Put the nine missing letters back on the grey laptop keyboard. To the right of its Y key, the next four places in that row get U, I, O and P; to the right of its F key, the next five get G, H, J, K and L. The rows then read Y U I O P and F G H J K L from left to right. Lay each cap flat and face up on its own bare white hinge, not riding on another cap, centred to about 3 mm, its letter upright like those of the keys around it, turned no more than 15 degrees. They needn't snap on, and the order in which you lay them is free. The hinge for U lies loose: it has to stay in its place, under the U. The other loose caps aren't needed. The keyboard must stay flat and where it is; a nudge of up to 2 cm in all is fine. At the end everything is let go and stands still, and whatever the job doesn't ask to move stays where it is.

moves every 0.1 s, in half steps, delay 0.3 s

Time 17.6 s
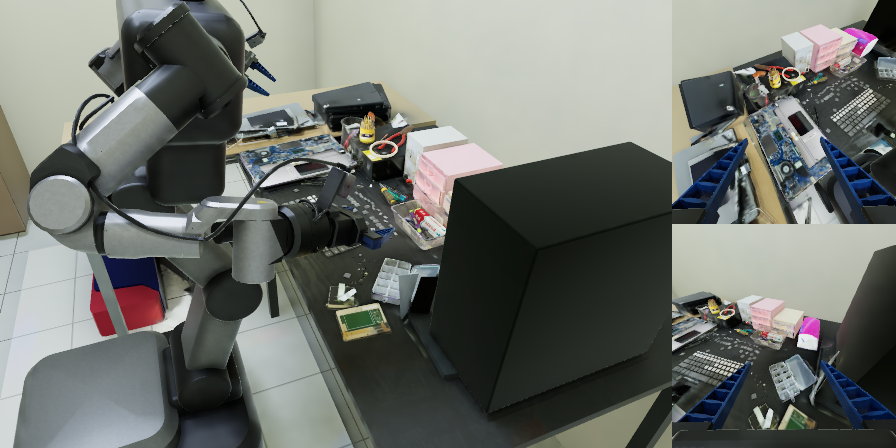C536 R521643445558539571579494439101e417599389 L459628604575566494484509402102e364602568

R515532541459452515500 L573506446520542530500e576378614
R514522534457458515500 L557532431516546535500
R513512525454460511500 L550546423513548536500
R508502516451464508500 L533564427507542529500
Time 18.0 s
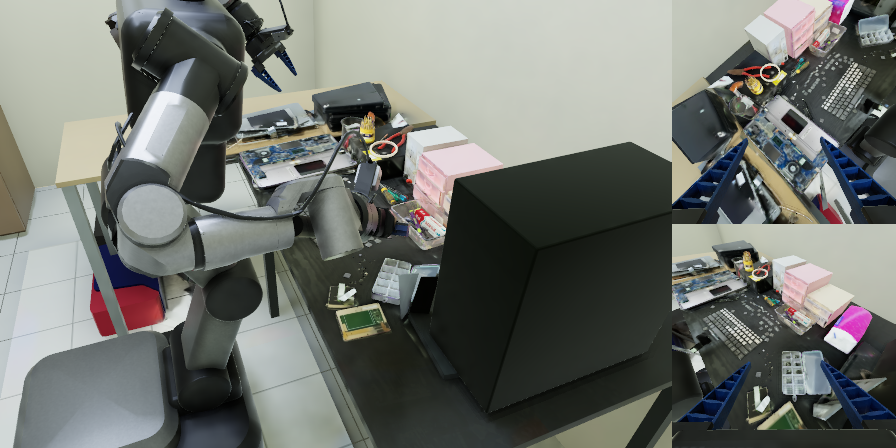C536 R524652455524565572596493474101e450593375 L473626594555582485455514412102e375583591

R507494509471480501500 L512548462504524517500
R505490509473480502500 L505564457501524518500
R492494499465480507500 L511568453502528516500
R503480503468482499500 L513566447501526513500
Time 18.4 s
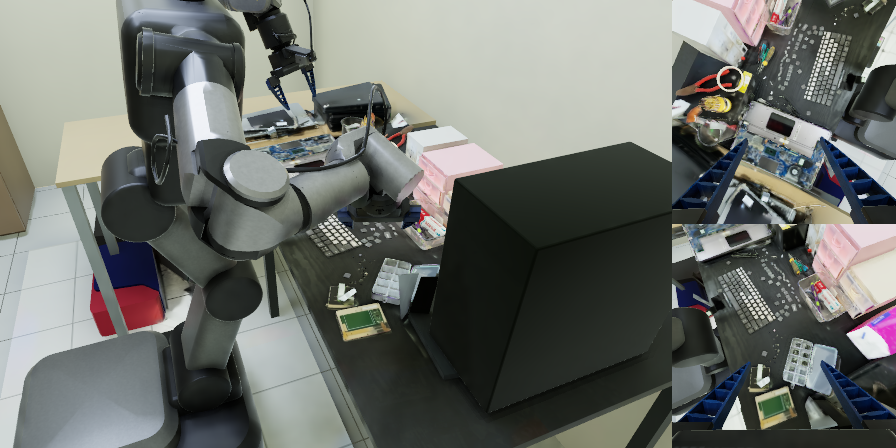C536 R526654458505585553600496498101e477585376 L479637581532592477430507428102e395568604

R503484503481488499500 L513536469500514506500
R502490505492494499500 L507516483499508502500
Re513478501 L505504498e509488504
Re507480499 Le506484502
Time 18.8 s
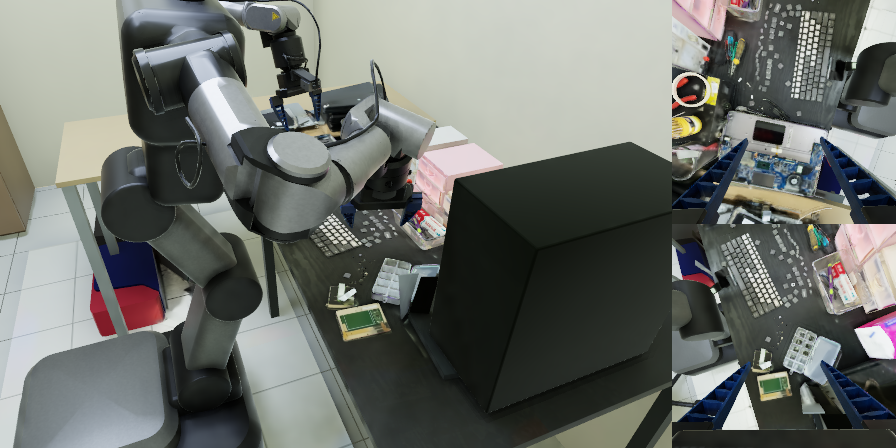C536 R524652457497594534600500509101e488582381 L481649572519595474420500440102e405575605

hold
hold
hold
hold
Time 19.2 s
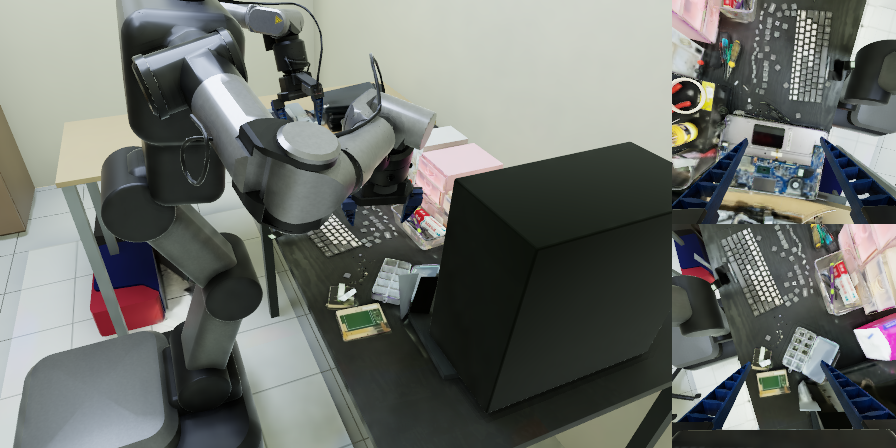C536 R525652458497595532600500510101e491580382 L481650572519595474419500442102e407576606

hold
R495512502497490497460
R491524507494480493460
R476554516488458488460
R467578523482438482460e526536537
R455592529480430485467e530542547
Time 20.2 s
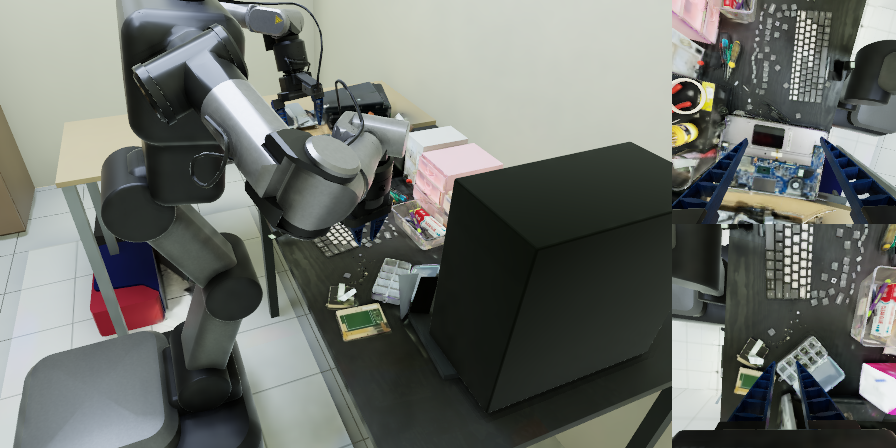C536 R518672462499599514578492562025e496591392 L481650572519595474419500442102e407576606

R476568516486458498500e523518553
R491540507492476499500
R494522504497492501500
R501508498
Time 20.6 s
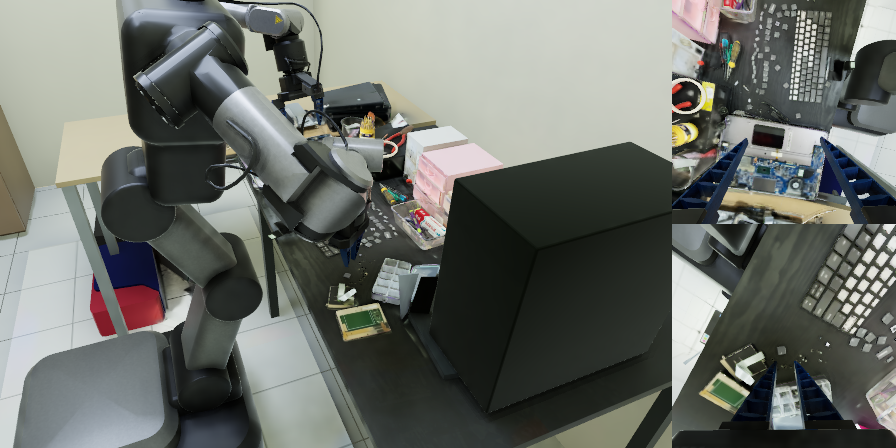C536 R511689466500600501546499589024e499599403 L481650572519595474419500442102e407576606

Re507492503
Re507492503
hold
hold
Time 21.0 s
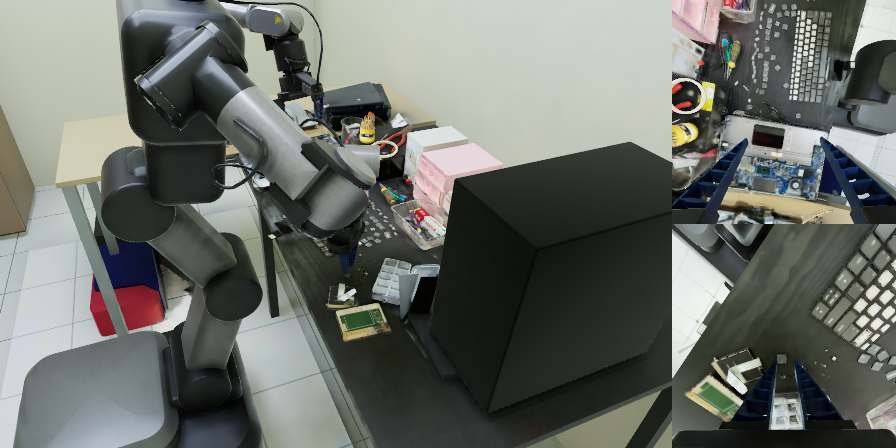C536 R510692467500600500543500590024e501600406 L481650572519595474419500442102e407576606

hold
R500510494500506500500
R500520489500512500500
R498520490498510499500
R497516497
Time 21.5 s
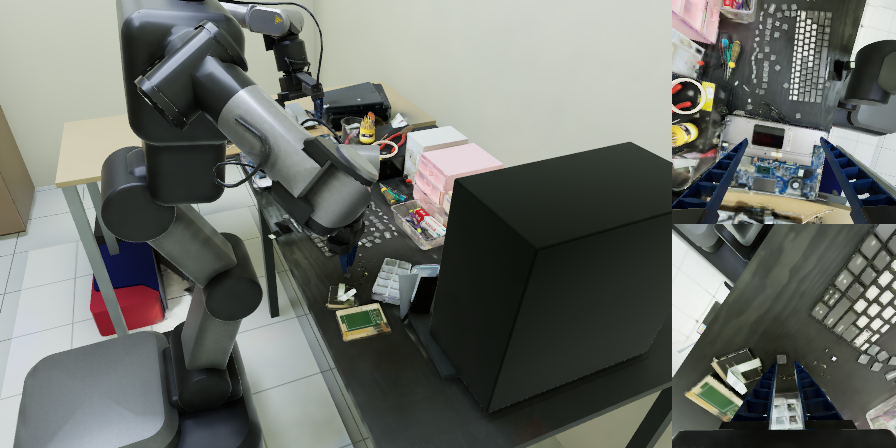C536 R511692467500600501544500590024e501600406 L481650572519595474419500442102e407576606

R497510501e510490506
R499508497e513486505
R503504497
R503504499
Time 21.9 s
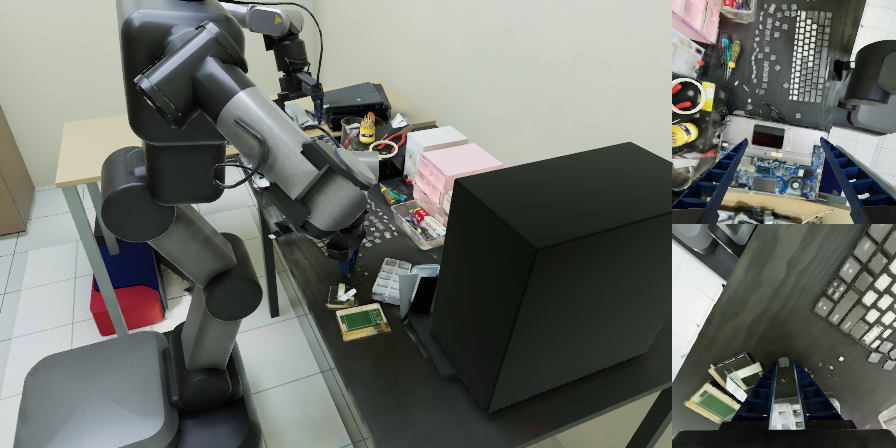C536 R510696466500600500548500588024e501601406 L481650572519595474419500442102e407576606

R501502498
hold
hold
hold
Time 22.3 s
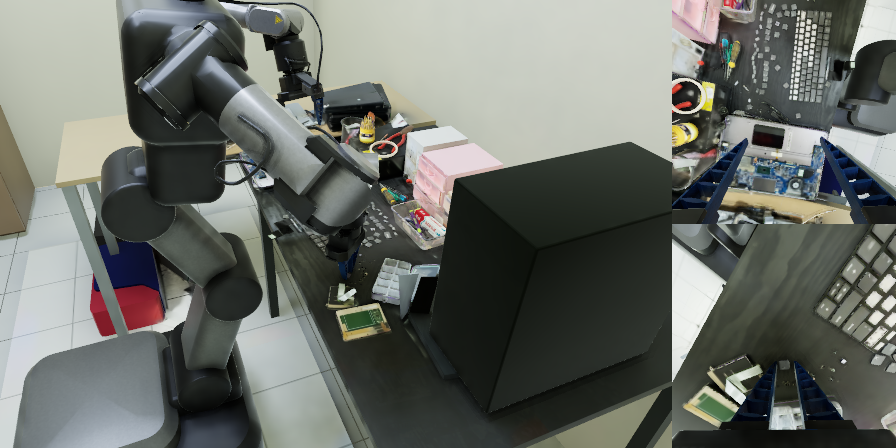C536 R510696466500600500548500588024e502599406 L481650572519595474419500442102e407576606

hold
R501504498
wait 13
R501504498500500500487
R501504498500500500487
R501502498500500500491
R498500499
hold
hold
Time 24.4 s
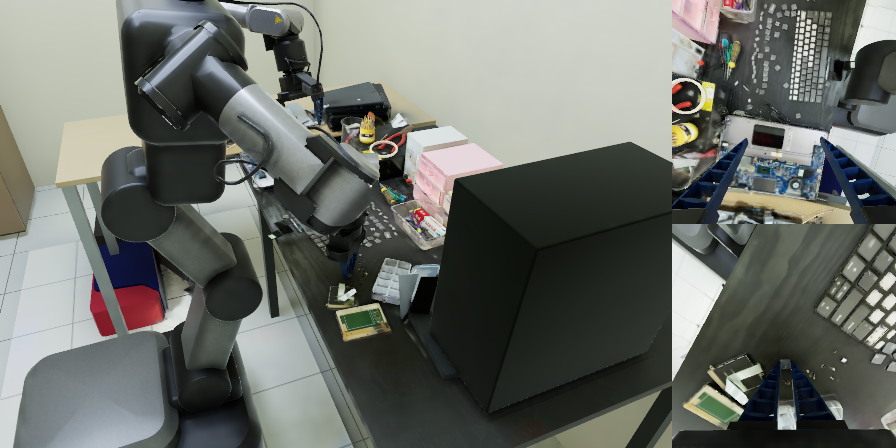C536 R510696465500600500548500588014e502599406 L481650572519595474419500442102e407576606

R497494501
R498488499
R500482506500490500500
R500480515500478500500e520478510
R493480532500450500500e527478524
R491480542501424498500
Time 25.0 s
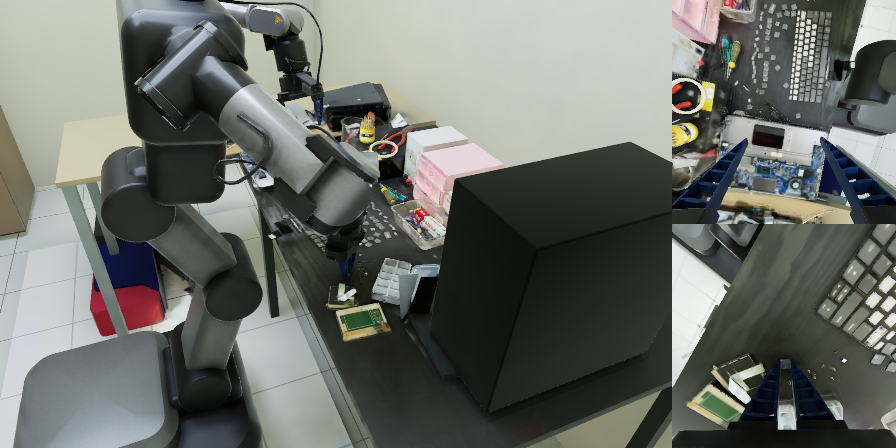C536 R510694465500600500545500589014e503598407 L481650572519595474419500442102e407576606

R487484553502414501500
R487488553500414500500
R491490553501416498500
R489492552500414500500
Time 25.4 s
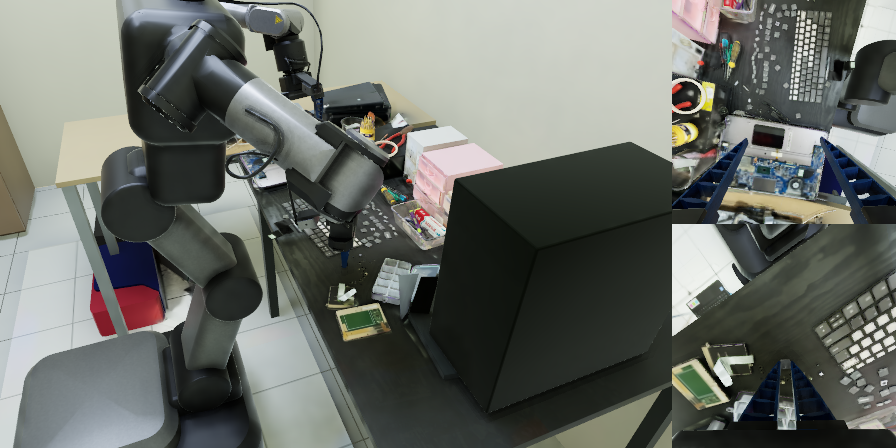C536 R508691473499600500497500600014e507595412 L481650572519595474419500442102e407576606

R489496552500414500500
R488496554501414498500
R489498552501414498500
R489498552500414500500
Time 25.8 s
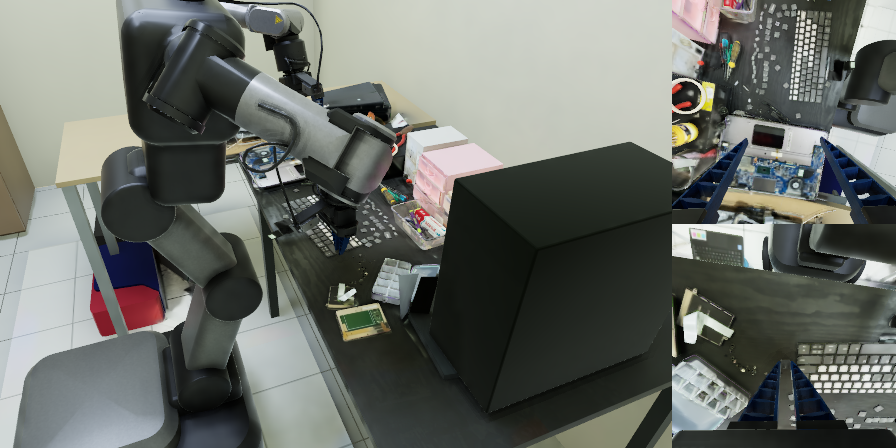C536 R505689483500600500437500578014e511593423 L481650572519595474419500442102e407576606

R489500552500416500500
R489500552501416498500
R490504550501416498500
R490506550500418500500
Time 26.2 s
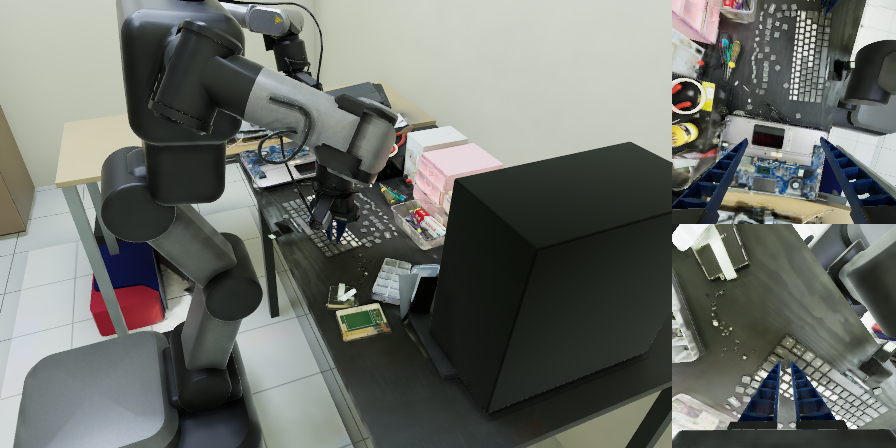C536 R502689494499600500403500523014e514591434 L481650572519595474419500442102e407576606

R491508542500434500500
R494508534501450498500
R497508518501470498500
R498508510500486500500
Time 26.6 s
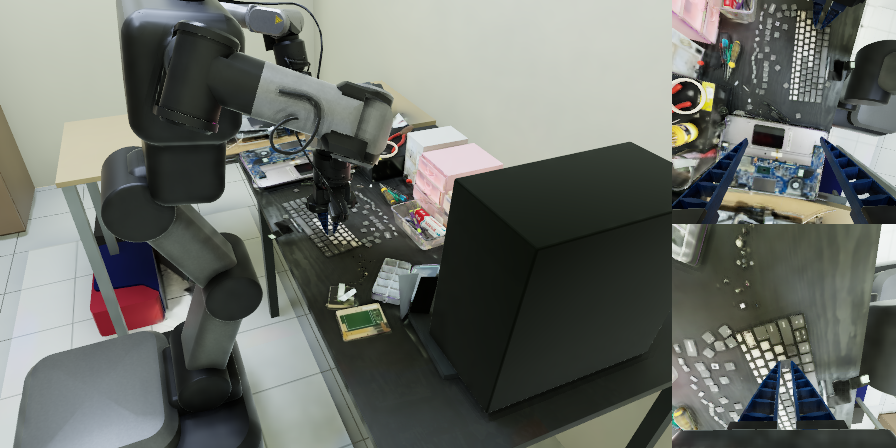C536 R499691503500600500406500465014e514590445 L481650572519595474419500442102e407576606

R501506503
hold
hold
hold
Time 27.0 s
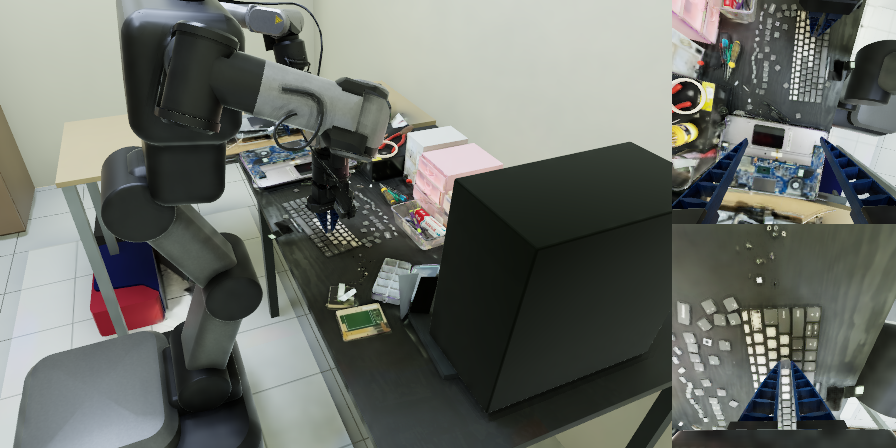C536 R499692506500600500412500452014e513590449 L481650572519595474419500442102e407576606

R498506506
R495512511
R495514507
R497512501
R498508499
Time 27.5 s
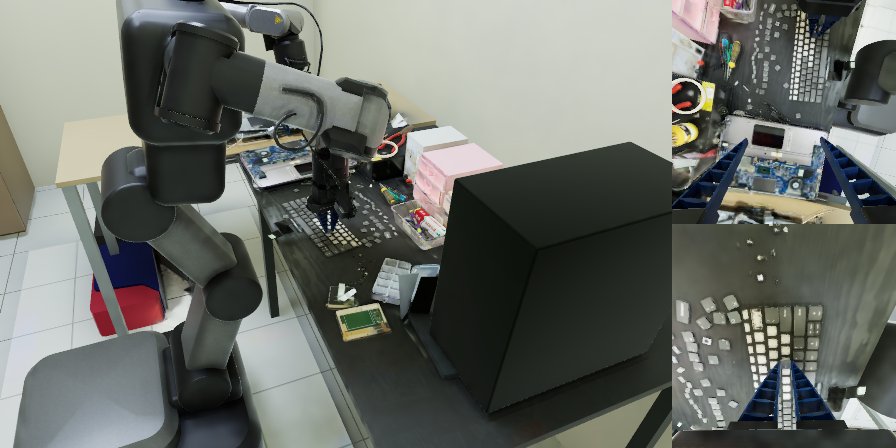C536 R498693507500600500412500452014e513591450 L481650572519595474419500442102e407576606

R500504500
hold
hold
hold
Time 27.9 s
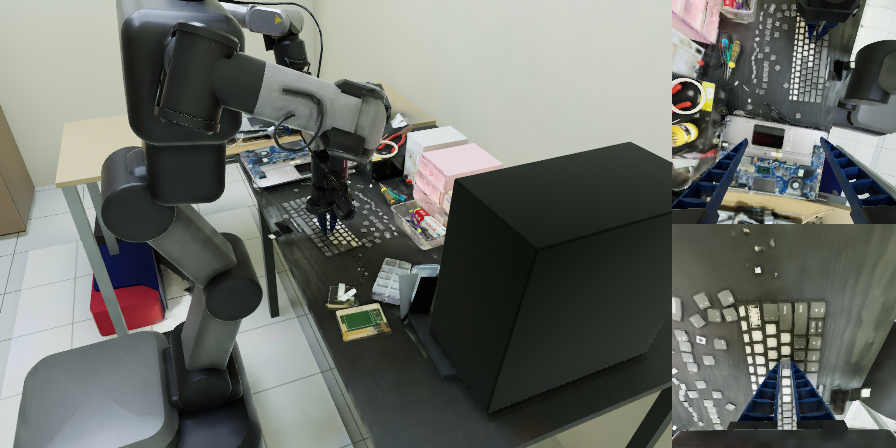C536 R498695507500600500412500452014e512592451 L481650572519595474419500442102e407576606

hold
R498502499500500500506
R500500500500500500506
hold
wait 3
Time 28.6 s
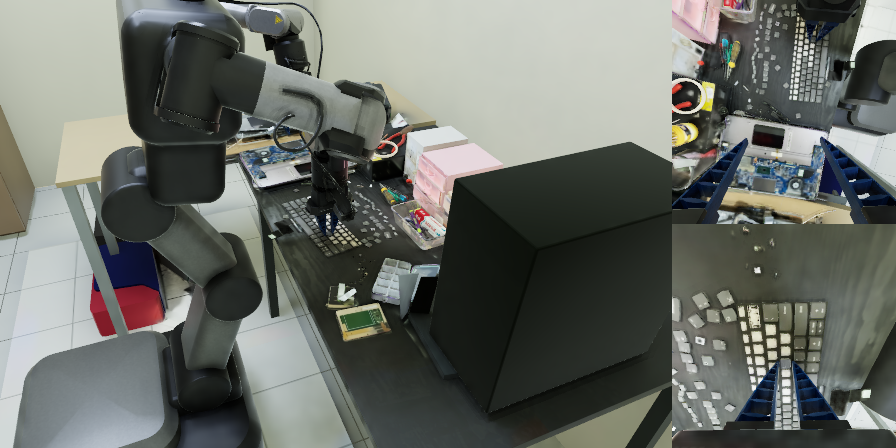C536 R498695507500600500412500452018e512592451 L481650572519595474419500442102e407576606

R500494500
R500490500
R507482499499498497500
R517474496497496497500
R551472482491484490500
R584474470485472483500
R599486461481470483500
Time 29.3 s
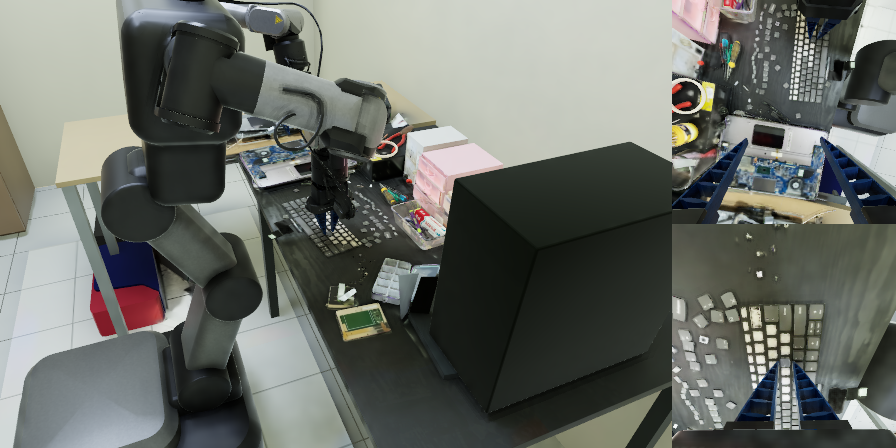C536 R499692506501600499413500450019e513590451 L481650572519595474419500442102e407576606

R599496461479470483500
R580506469482476486500
R561512478487480490500
R534512486492490494500
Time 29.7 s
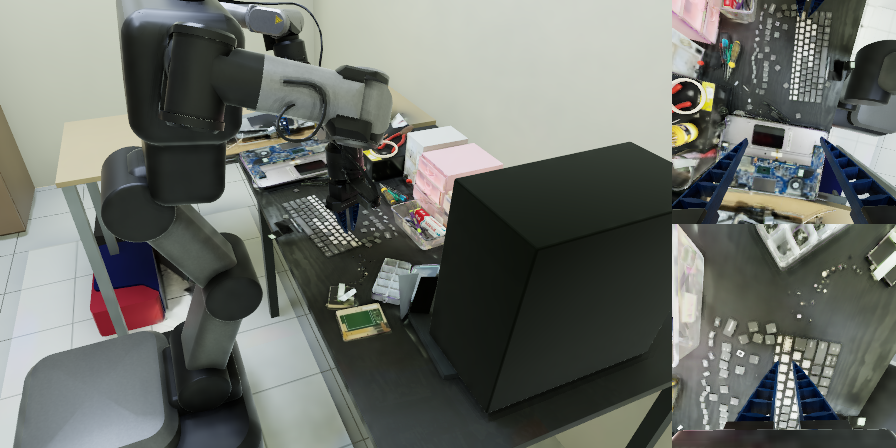C536 R517689499513598488427501432019e514585452 L481650572519595474419500442102e407576606

R516510494
R503506499
hold
hold
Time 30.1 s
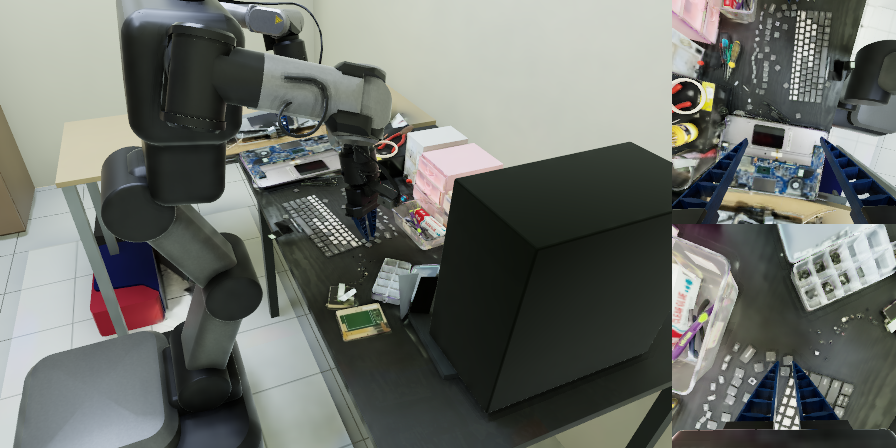C536 R525691496519597483433500426019e514585454 L481650572519595474419500442102e407576606

hold
R500500504503510499505
R501498509505520498505
R500496522512544496500
R498496532519566497500
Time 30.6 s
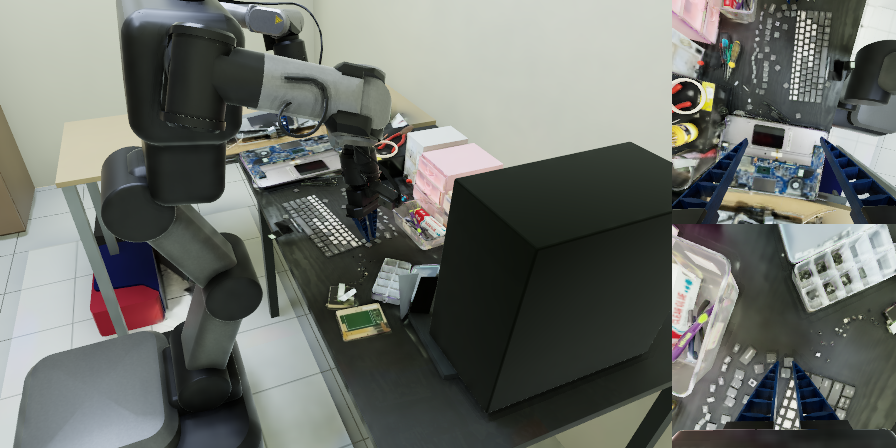C536 R525692496519597483431501428020e513586454 L481650572519595474419500442102e407576606

R497496533519572497500
R497496533518574499500
R496496535518576499500
R498498536517576501500
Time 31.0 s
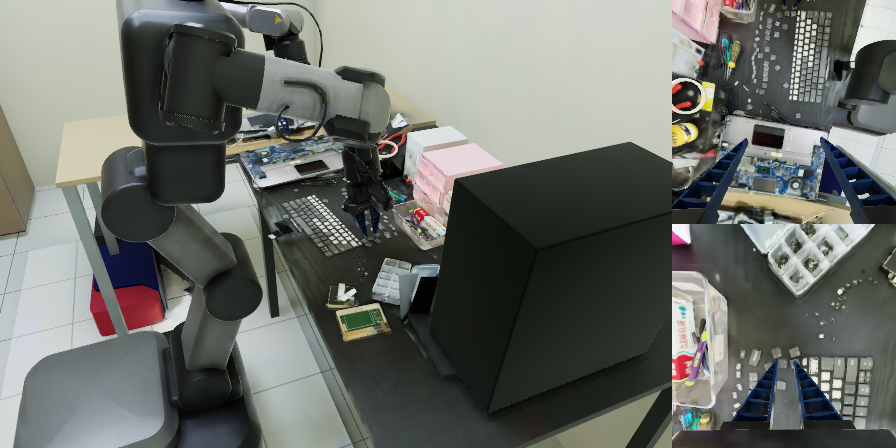C536 R525691501515598487407510464023e513587454 L481650572519595474419500442102e407576606

R496498535514574502500
R496498535514576502500
R496498535514576504500
R499500534511576505500
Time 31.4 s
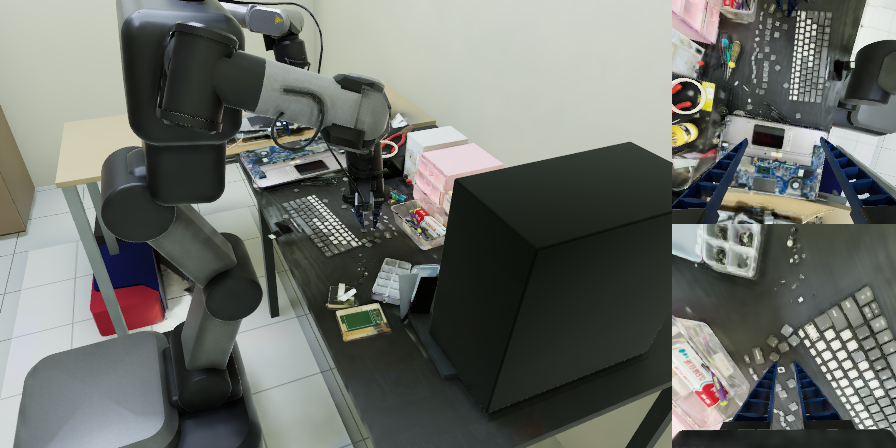C536 R525690508510599492403511521023e511590456 L481650572519595474419500442102e407576606

R499500534511576505500
R496502535508574506500
R497506529507560505500
R496506524507546505500
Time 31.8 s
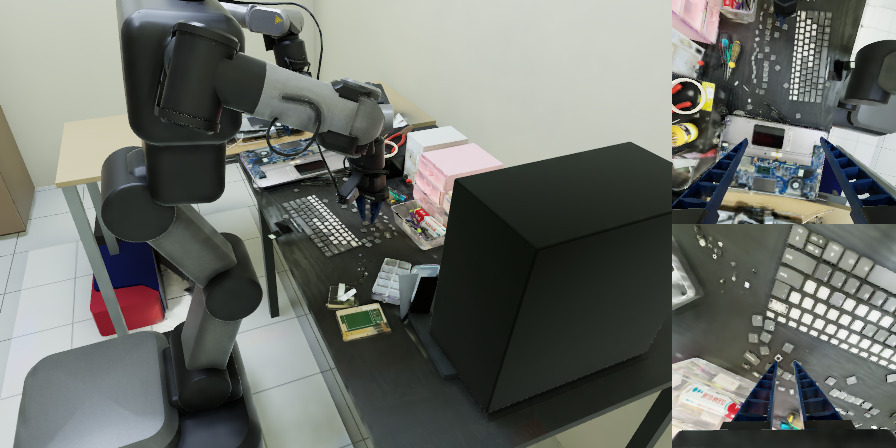C536 R525690515504600497430505572023e509593458 L481650572519595474419500442102e407576606

R499508513503526503500
R500506506502512501500
R498504504
hold
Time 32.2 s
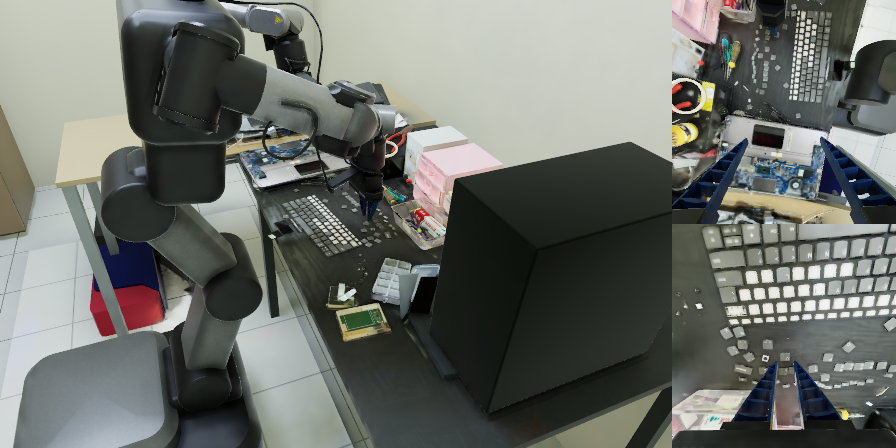C536 R525691520501600499459501591023e507595461 L481650572519595474419500442102e407576606

Re503492503
Re503490503
R505496498
hold
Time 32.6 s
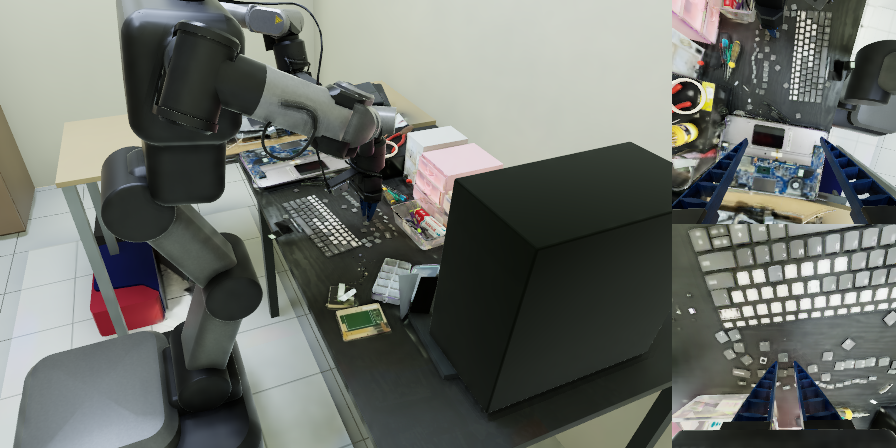C536 R524692520500600500461499592023e506595462 L481650572519595474419500442102e407576606

hold
hold
hold
hold
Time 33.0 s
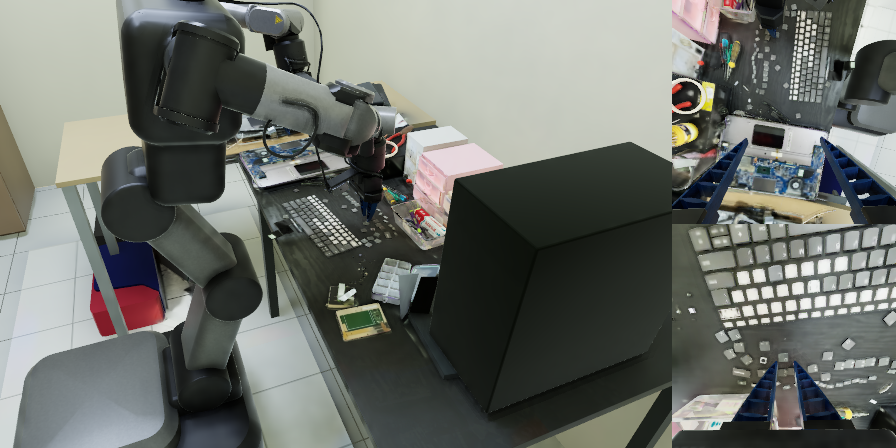C536 R525692520501600500461500592023e507594462 L481650572519595474419500442102e407576606

hold
hold
R501510498
R500518494
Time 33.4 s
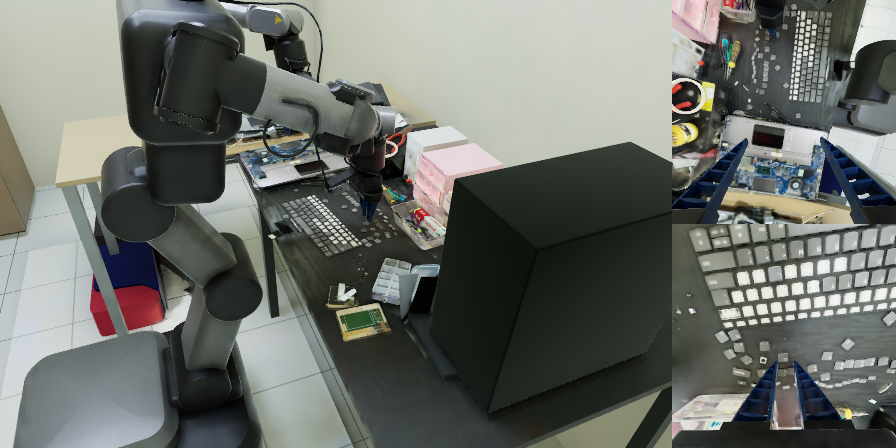C536 R524692520500600500461500592023e507594462 L481650572519595474419500442102e407576606

R499520493
R498518495
R499512497
R499510497
R498506499
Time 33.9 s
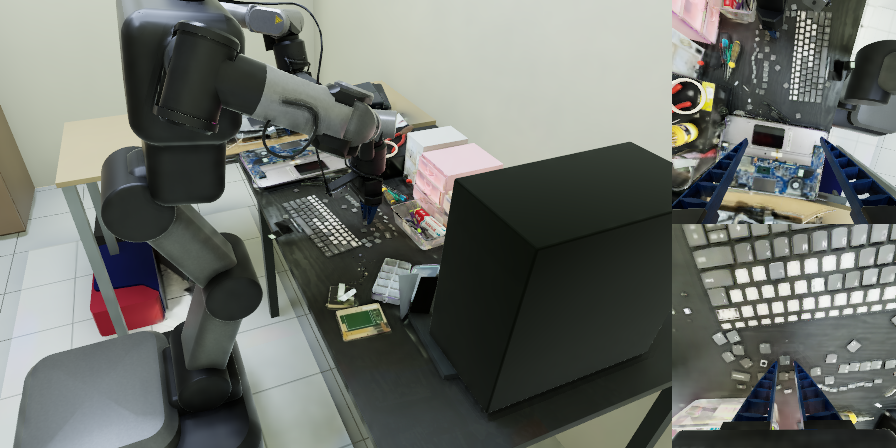C536 R525695520501600501461500592023e506595462 L481650572519595474419500442102e407576606

R498506499
R499504497
hold
hold
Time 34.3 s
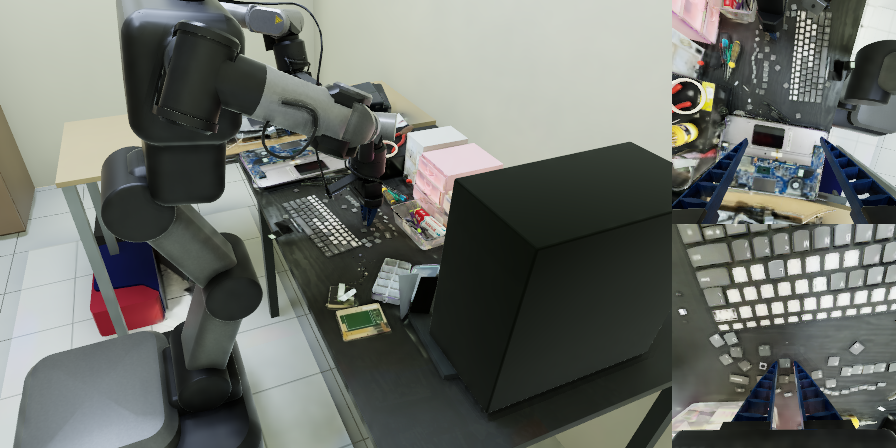C536 R525696520501600501461500592023e505596462 L481650572519595474419500442102e407576606

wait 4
R500502500499498502488
R500502500499498502488
R500502500500502500492
hold
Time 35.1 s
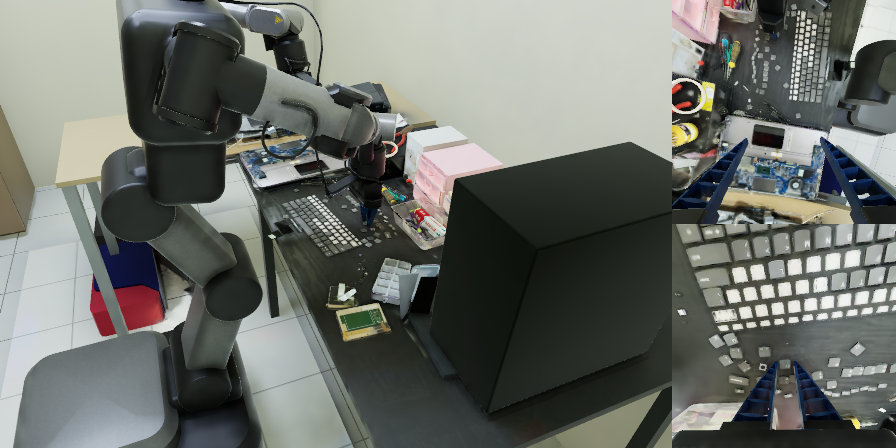C536 R525696519500600500460500592019e505596463 L481650572519595474419500442102e407576606

hold
hold
R498496499
R498490499
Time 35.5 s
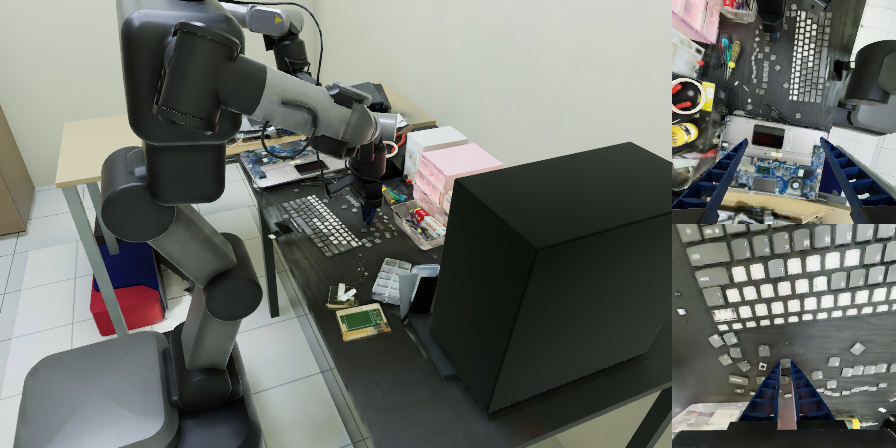C536 R525696520500600500461500592014e505596463 L481650572519595474419500442102e407576606

R494482500
R488474502500498500500
R455470503500492500500
R423470502500490500500
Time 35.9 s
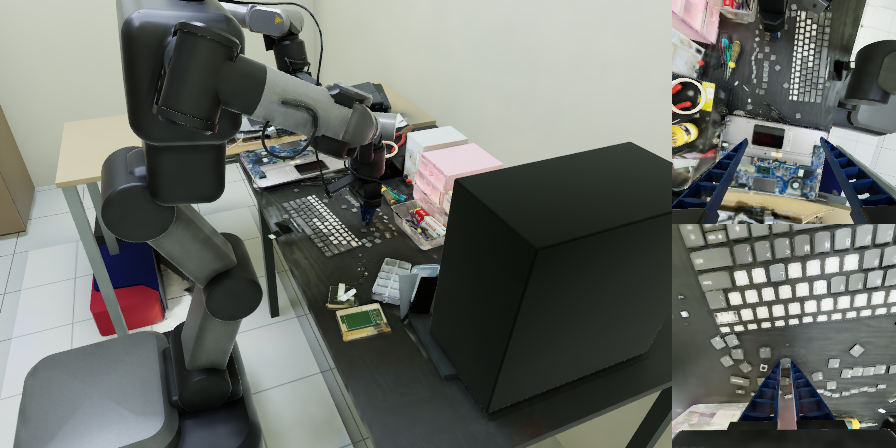C536 R524695519500600500461500592014e506595461 L481650572519595474419500442102e407576606

R403482503500488500500
R404492501501488498500
R422504500500490500500
R437512500499492502500
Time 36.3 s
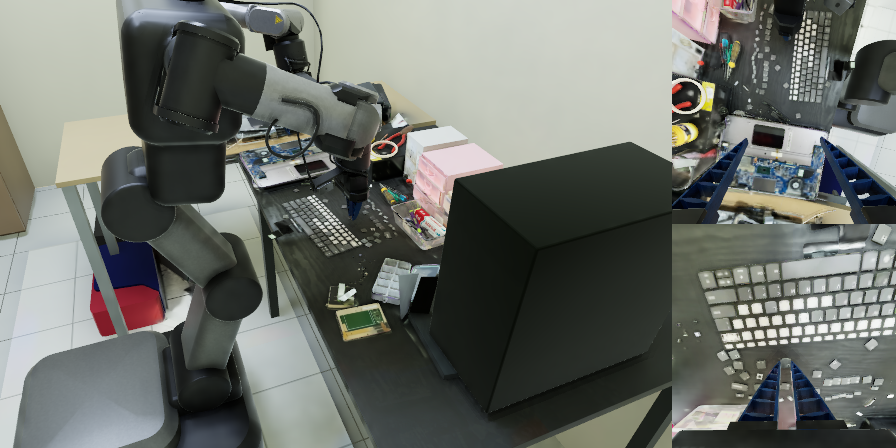C536 R510690519500600500457500590014e508594458 L481650572519595474419500442102e407576606

R467512501
R484510502e501494509
R499504502e504488506
R506498502
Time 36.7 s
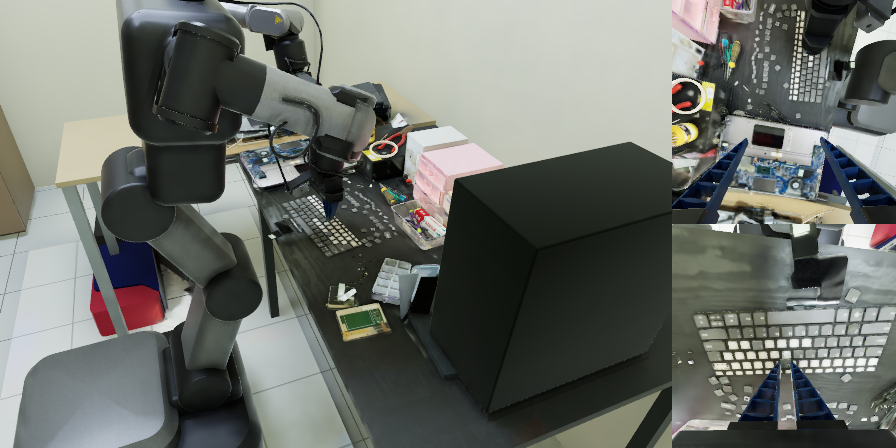C536 R497692519500600500452500588014e507595458 L481650572519595474419500442102e407576606

R505496504
R503498503
R502498505
R503498503
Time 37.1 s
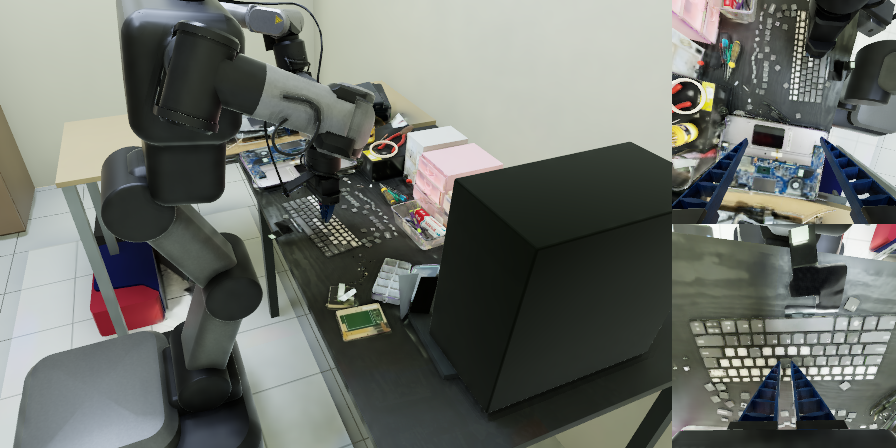C536 R497693518500600499452500588014e507595459 L481650572519595474419500442102e407576606

R501498503
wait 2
R504502502
R508506501
R506510500
R503510499
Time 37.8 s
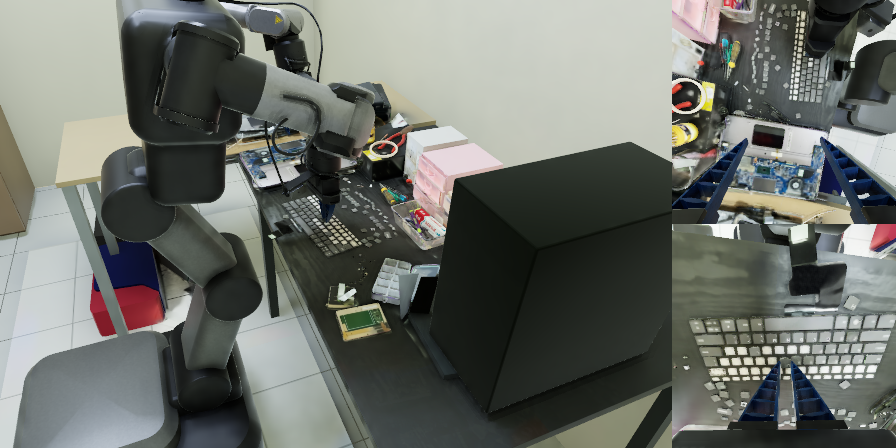C536 R497693519500600500452500588014e507595460 L481650572519595474419500442102e407576606

R499508497
R499506497
R498504499
hold
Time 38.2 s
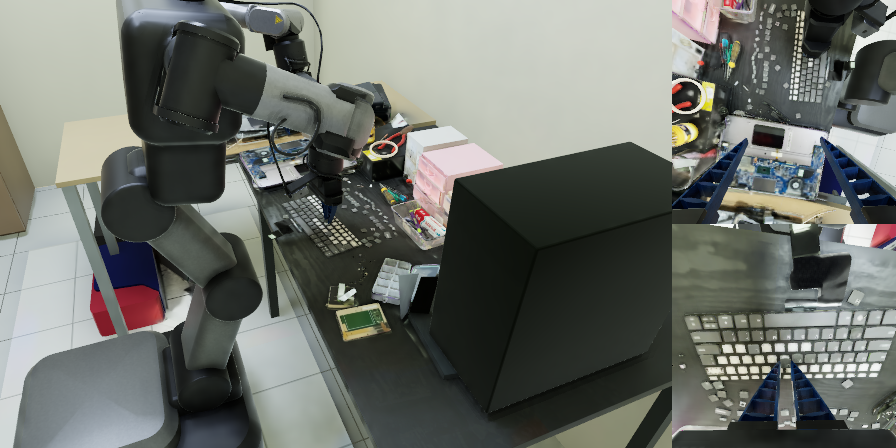C536 R498694519500600500452500588014e507595460 L481650572519595474419500442102e407576606

hold
hold
R499504497
R499504497
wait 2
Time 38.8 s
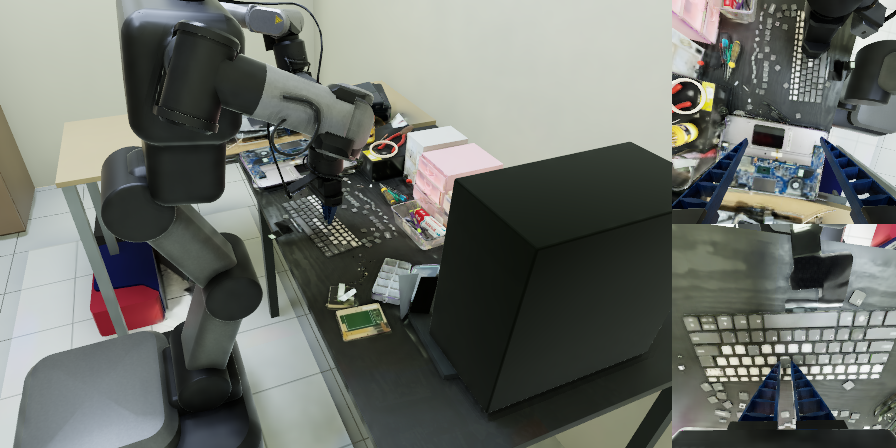C536 R498694519500600500452500588014e507596460 L481650572519595474419500442102e407576606

hold
hold
R500500500500500500506
R500500500500500500506
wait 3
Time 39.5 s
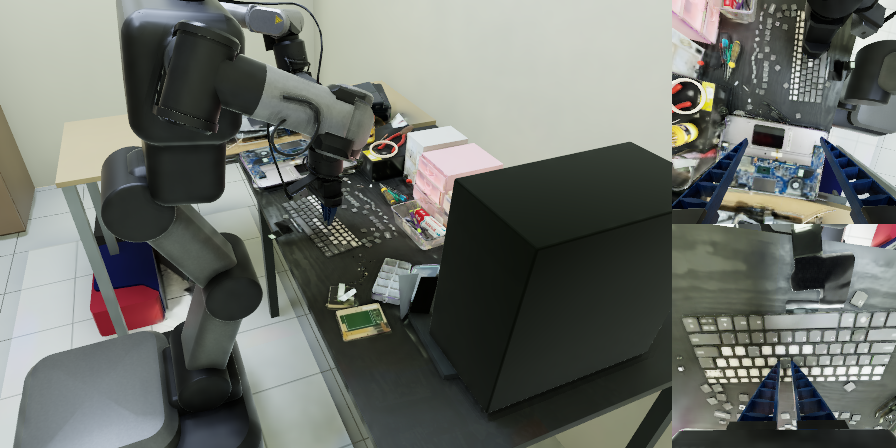C536 R498695519500600500452500588018e507596460 L481650572519595474419500442102e407576606

hold
R500496500
R500490500
R507480494500498500500
R515472491502496501500
R547474470503490499500
R575476449501484498500
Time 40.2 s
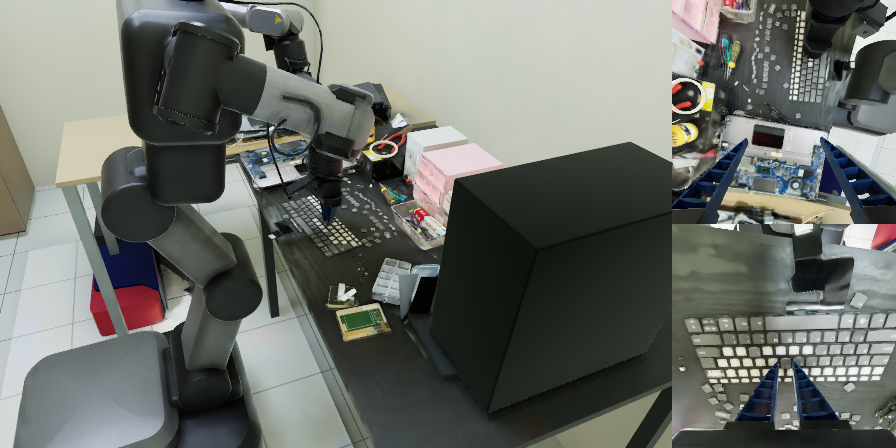C536 R498693518500600499452500588018e508595458 L481650572519595474419500442102e407576606

R591486438498484499500
R589494442500484500500
R575506451501488498500
R557512461501492498500
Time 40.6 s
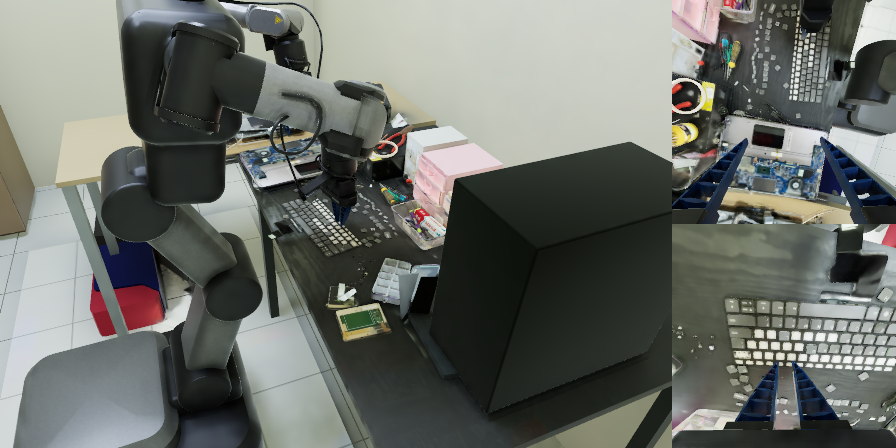C536 R510689509500600499442500581018e512591450 L481650572519595474419500442102e407576606

R526514479
R514512488
R502506496
hold
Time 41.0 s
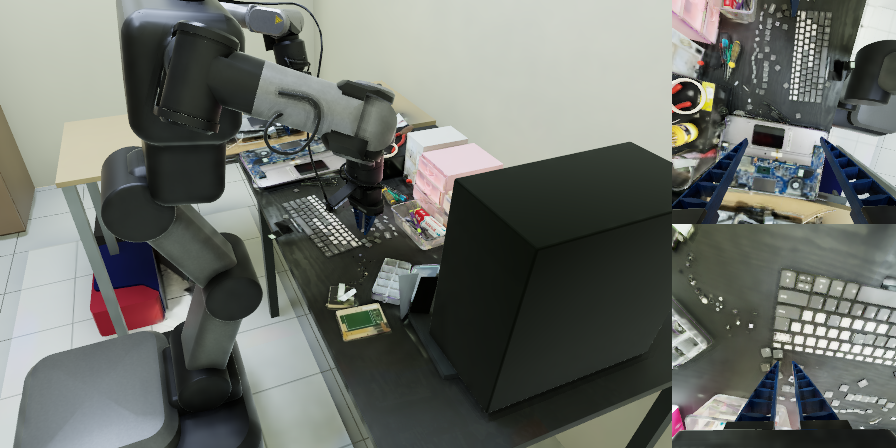C536 R523691501501600500436500577018e514589443 L481650572519595474419500442102e407576606

hold
hold
R502506501
R507514503499498502500
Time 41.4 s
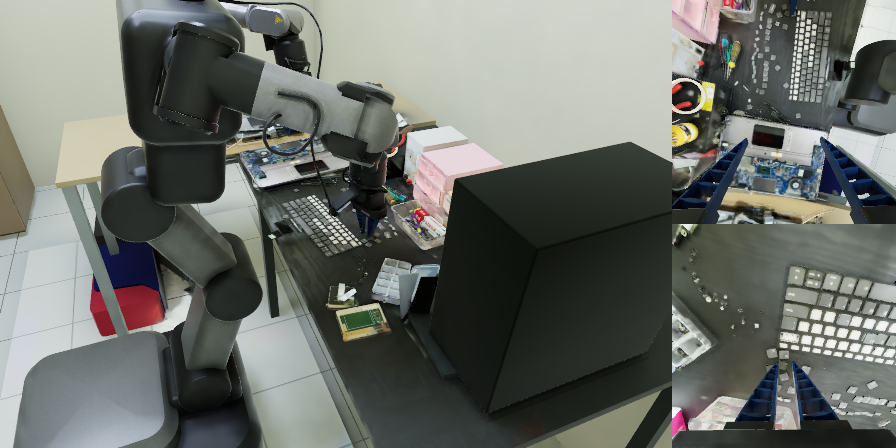C536 R523692501501600500436500577018e514589443 L481650572519595474419500442102e407576606

R507516503
R504512502
R500508500
R500508500
R500506500
